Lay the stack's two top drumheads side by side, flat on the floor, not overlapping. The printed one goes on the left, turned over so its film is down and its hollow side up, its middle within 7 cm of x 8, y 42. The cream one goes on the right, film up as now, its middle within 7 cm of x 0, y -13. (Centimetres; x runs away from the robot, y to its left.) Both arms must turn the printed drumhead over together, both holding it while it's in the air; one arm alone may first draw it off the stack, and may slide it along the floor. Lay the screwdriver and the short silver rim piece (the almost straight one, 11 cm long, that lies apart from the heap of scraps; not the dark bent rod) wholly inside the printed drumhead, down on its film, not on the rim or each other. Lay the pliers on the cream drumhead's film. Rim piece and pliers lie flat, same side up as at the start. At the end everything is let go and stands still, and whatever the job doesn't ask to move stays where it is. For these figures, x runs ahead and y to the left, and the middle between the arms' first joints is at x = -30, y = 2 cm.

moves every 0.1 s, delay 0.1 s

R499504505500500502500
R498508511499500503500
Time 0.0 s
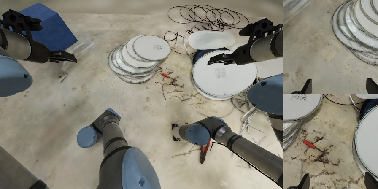C569 R603592329502589545600499498088 L407589327501588548600498501087

R496519527499501508495
R494530541498502512495
R491543560497503517490
R489554575496504521490
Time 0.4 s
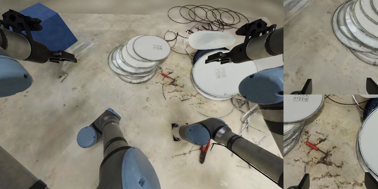C569 R601597336496590544600506497086 L407589327501588548600498501087

R488561586495504525486
R487566592495504527489
R487569595495504528485
R487568597495504528488
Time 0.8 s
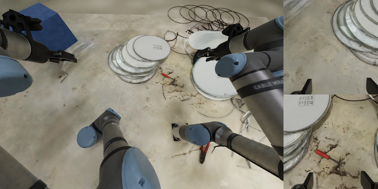C569 R598612357479589541596526493075 L407589327501588548600498501087

R487569598495505529485
R487569599495505529489
R487570599495505529486
R486570599495505529489
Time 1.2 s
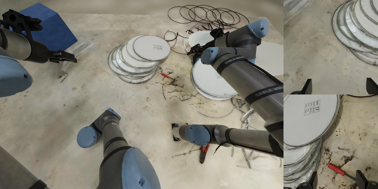C569 R595628380460583539587548488063 L407589327501588548600498501087

R486570599495504529486
R486570599495504529489
R486570598494504528485
R487570598494504528488
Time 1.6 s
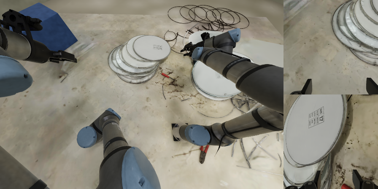C569 R592644404442572537572567483052 L407589327501588548600498501087

R488565590495504526488
R489560582495504524490
R491547564496503519492
R493536549497503515495
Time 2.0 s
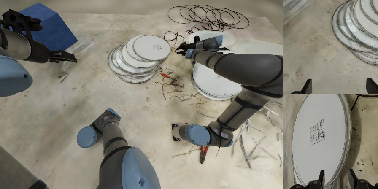C569 R589659426429560537556580477041 L407589327501588548600498501087

R496524531498502510500
R498514518499501506500
R499508510500500503500
R500504505
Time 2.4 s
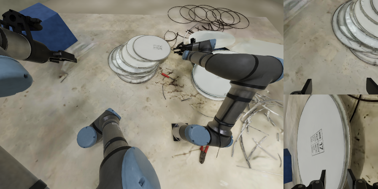C569 R588665433425555537549584476038 L407589327501588548600498501087

R501502503
hold
hold
hold
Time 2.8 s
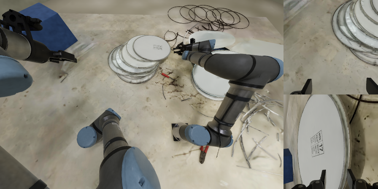C569 R589665434425554537549584476038 L407589327501588548600498501087

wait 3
R497504501
R494507502
R486518507
R478528512
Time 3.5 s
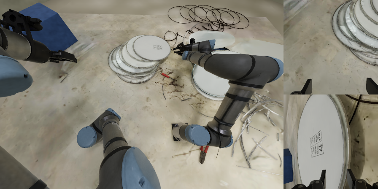C569 R588666434425554537549584476038 L407589327501588548600498501087

R473533514
R471535515
R475530513
R479525511
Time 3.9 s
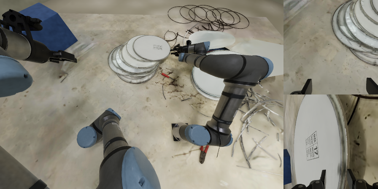C569 R582674437425554537549584476038 L407589327501588548600498501087

R486517507
R491510505
R495506503
R497503501
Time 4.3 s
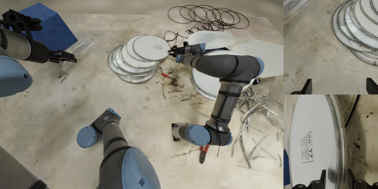C569 R579678439425554537549584476038 L407589327501588548600498501087

R498501501
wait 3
R500501500
R500502500
R500503500
R500504500
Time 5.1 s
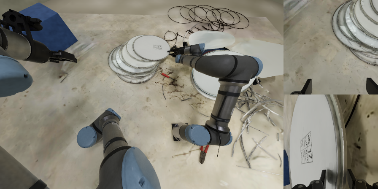C569 R579678439425554537549584476038 L407589327501588548600498501087

R500504500
R500504500
R500504500
R500504499
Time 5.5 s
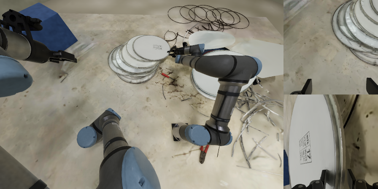C569 R578679439425554537549584476038 L407589327501588548600498501087

R500504499
R500504499
R500500500
hold
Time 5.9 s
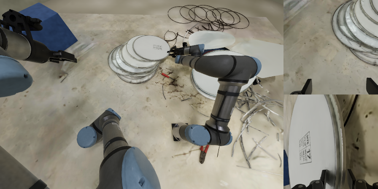C569 R578680439425554537549584476038 L407589327501588548600498501087

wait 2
R506501497
R512502494
R522502489
R532502485
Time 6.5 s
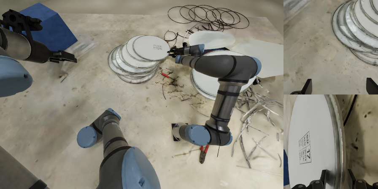C569 R580680439425554537549584476038 L407589327501588548600498501087

R534501484
R533501484
R524500488
R516500492
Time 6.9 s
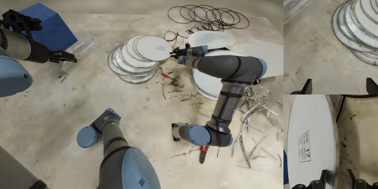C569 R587681435425554537549584476038 L407589327501588548600498501087

R509499495
R505499497
R503499498
R502499499
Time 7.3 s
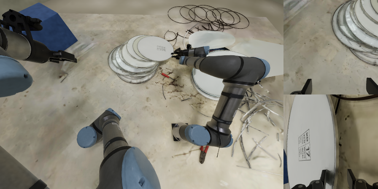C569 R589681434425554537549584476038 L407589327501588548600498501087

hold
hold
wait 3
R497498501499501504494 L503502504500500498500
R495495501498501508494 L507505508499499497500
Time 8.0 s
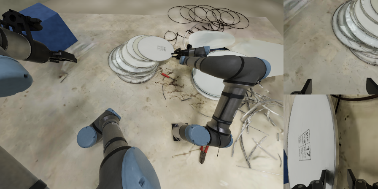C569 R590680434425554537549584476038 L407589327501588548600498501087

R492493502497501511484 L516512521498498492500
R491493503497501514484 L525518532497496488500
R492493503497501513466 L538528548495495482492
R493494503498501512469 L548535560493493478492
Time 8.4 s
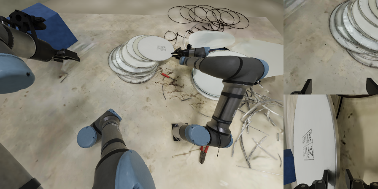C569 R588678434420548537540588474027 L411592333507588546600491504087

R495493502498500509473 L556541570492493474487
R497492502498500506478 L562544576492492472487
R498484503497500505481 L565545579491492471488
R499477504497500504481 L566546581491491470491
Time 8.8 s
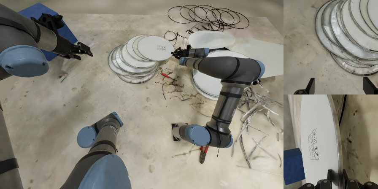C569 R587676435417542536534590473019 L424602349523588541595470511076

R499465507496501505482 L567546582491491470489
R499454509495501506490 L567546582491491470492
R498446512494501506490 L567547582491491470489
R497441514493501507490 L567547582491491469491
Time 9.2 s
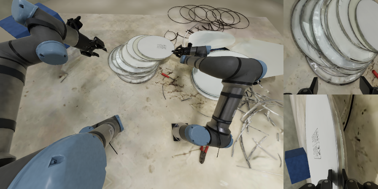C569 R587668436415540535530590469017 L440613369542583537583449521067

R496439516493502507490 L567547582491491469490
R495439518493502507490 L566546582491491469491
R495444518494502506486 L566546582491491469489
R494450517495502505487 L566546582491491469491
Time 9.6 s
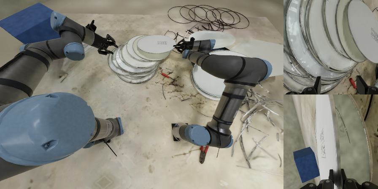C569 R586654440414537534524590463013 L456624388559573535566432532059

R495461514496502504488 L566546582491492469489
R495470511497502503490 L566546581491492470491
R497480507498501502490 L566546581491492470489
R497488505 L565546580492492470491
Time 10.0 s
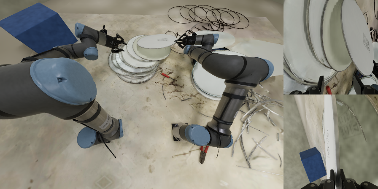C569 R585645443413535535520589460011 L472635408573559535544420541050

R498493503 L560542572492492472491
R498496502 L554539565493493475492
R499497501 L542531549494495480494
R499498501 L532524537496496485500
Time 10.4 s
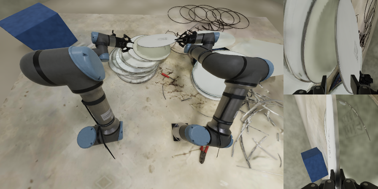C569 R585644444413535535520589459010 L486644425582544537523416549042

L521516523497498490500
L513509514498499494500
L508505507499500497500
L504503503
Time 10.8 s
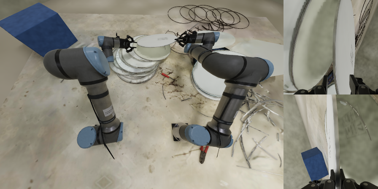C569 R585643444413535534520589459010 L491648431585538537515416552039

L503501501
L502501501
hold
hold
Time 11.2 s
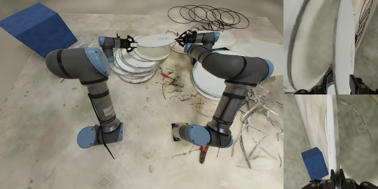C569 R585643444413535534520589459010 L491648431585538537515416552039

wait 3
L503502502
L507504504
L517510511500500499500
L527515516500499498500
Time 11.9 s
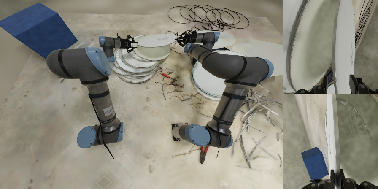C569 R585643444413535535520589460010 L492649432585537537515416552039

L535519521501499497500
L540522524501499496500
L535520521501500497490
L529516517500500497490
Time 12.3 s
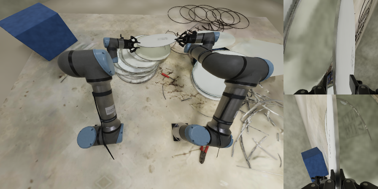C569 R585643444413535534520589459010 L501653437586535538512415551039

L520511512500500498460
L512507508500500499460
L507504505500500500466
L503503502500500500470
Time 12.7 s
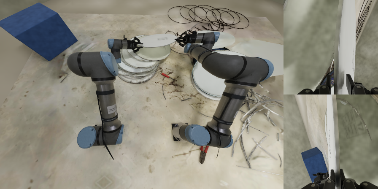C569 R585643444413535534520589459010 L506656439586534537511415551019

L502502501500500500481
L501502500500500500481
L501501500500500500481
hold
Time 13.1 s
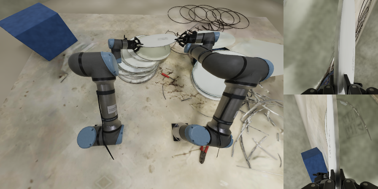C569 R585643444413535535520589459010 L506656440586534538511415551019

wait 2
R499495499 L500497500
R499491499499500500491 L500492500498500500490
R497478498497501500491 L499479498496501500490
R496465496495501500491 L497466497495501500490
R489447489492502500491 L490447492492502500490
R482435482490504500491 L483434488490504500490
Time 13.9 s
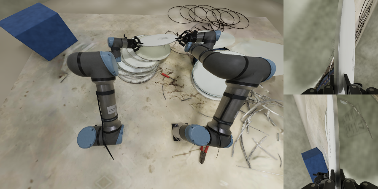C569 R585639443413536534519588456010 L505651439587535536511417554019

R469429469487506501491 L470426479487506500490
R459428457485508502491 L459423471485507500490
R448433446484510504491 L448427464484507499490
R441439438483512505491 L441431458484507498490
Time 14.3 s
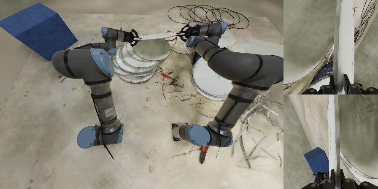C569 R577623436415539534516582445010 L498635435588539527515423562019

R436445433483513507491 L437436455484506496490
R433450430483514508491 L434440454484505495490
R431452429483515509491 L433441454485503495490
R430454428483516510491 L432443454485502494490
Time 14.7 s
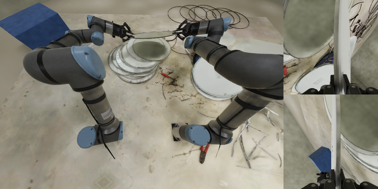C569 R561610421416540538505574433010 L482620425590540518516432572016

R429456428483517510491 L432445454484501495484
R429457428483518511491 L431446454484501495485
R428459429483518511491 L431449455483500496486
R427460429482519511491 L431450455483499497487
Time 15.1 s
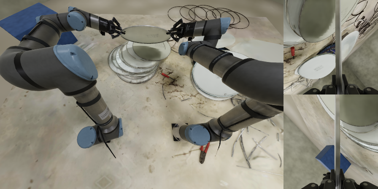C569 R544601404419539544489563423010 L465608416592538512514442580011

R426463429482519512491 L430453455482499498488
R426465429481519512490 L430455455482498499490
R424470429480519512490 L429460456481498500490
R423474429479520512490 L428464456480498501490
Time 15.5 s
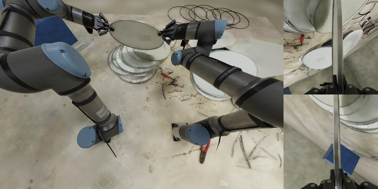C569 R525592388423539550471548417011 L448598406592539507512455588010

R422481430478520512490 L427471458478498503490
R420487430476520512490 L427479458477498505490
R420497430475519513490 L427489459475498507488
R419504431473518513490 L426497460474499509486
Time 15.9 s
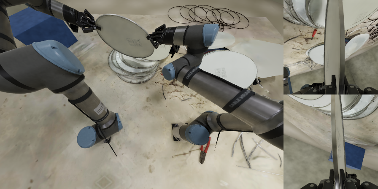C569 R506589372428542555453528416013 L430591396590543501512472595014

R420514432471517514490 L427508460472500511485
R420522434470516514490 L428517461471502513485
R422533437467514515490 L430530462468504514484
R424542439466512516490 L432539463467506516490
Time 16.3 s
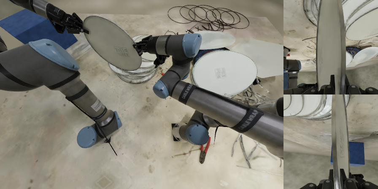C569 R486593356430547554440502420014 L413594388586550490515495599017

R430555444464510517490 L437553466465506517490
R435565449463509518490 L441563468463506518490
R443576456463508517490 L447575471463504519490
R449584461462508517490 L452583474464502520490
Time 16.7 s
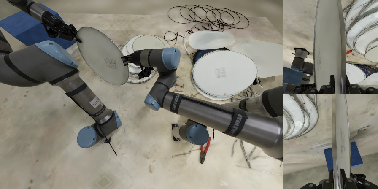C569 R469606344427551545436470430014 L398607380577556469518527595018

R457591467463508515490 L457590476466499520490
R462596471463507513490 L461596478468497521490
R467599475464507512490 L465600479470496522490
R471601478464506510490 L468602480471495523490
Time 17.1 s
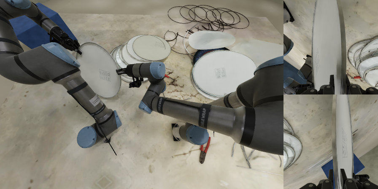C569 R458628336422553534438443447015 L388628374567558454511554583019

R475603481464506509490 L472604482472495523490
R479605483464505508490 L475605484473495524490
R486603487467504507490 L481603487476496522490
R490600490470504506490 L486600491478496521490
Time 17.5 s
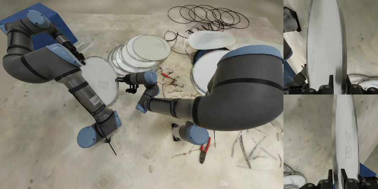C569 R452653332419555521441425470017 L382653370558558443495573569021

R495588493476502506490 L491589493482498517490
R497577496480502505490 L494579496485498514490
R499563497485501504490 L496564497488499510490
R500551498488501504490 L497552498491500507490
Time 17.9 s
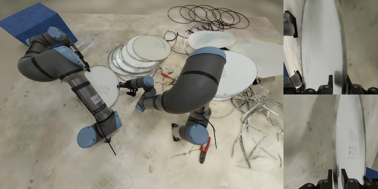C569 R450674331417554512444418486018 L380674369551557435483580557023

R500540499491500503490 L498541498493500505490
R500532499493500503490 L498533499494500504490
R500524500495500502490 L498525499496500503490
R500518500497500502490 L498519499497500503490
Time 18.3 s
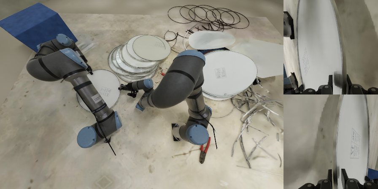C569 R450683330416553508447416492018 L380684368549554432480583552023

R500512500498500501514 L498513500498500502514
R500507500499500501509 L498508500
R500504500499500501508 L498505500
R500502501500500501508 L498503500
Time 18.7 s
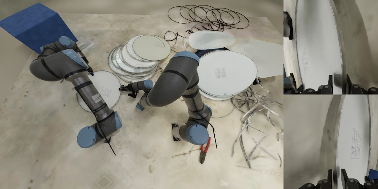C569 R450686330415552508447415494018 L380686368548554431479584551023

R500501501500500500508 L498501500
L499501500500500500489
L499500500500500500489
L500500500500500500489
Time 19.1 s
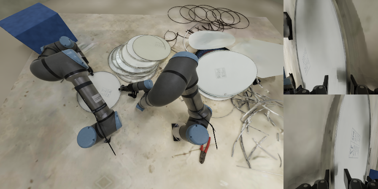C569 R450687330415552507447415494027 L379687369548554431479583551036

hold
hold
hold
hold
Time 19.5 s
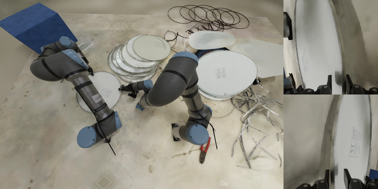C569 R450687330415552508447415494027 L379687369548554431479583551025

R506499498 L496500503
R512499496 L492500507
R524499493 L484500514
R533499490 L477500519
R539483488 L472488523
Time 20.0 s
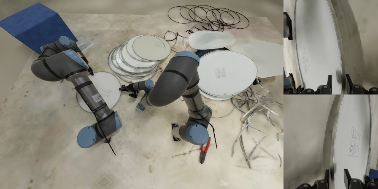C569 R453686329415552508447415494027 L377687371548554431479583551025

R542468487 L469476526
R553456486501497496500 L468458522502498502500
R563450485502494492500 L468444517504497505500
R582460484505488483500 L467438503510492513500
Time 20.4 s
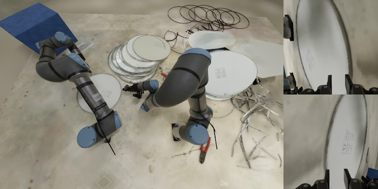C569 R464678327416553507446416493027 L369680377548555432478583551025

R597471482507483476500 L465435490516487521500
R609483481509479470500 L464436478521482528500
R617491480510476467500 L464438470525479532500
R622496479511474465500 L465441464527478534500
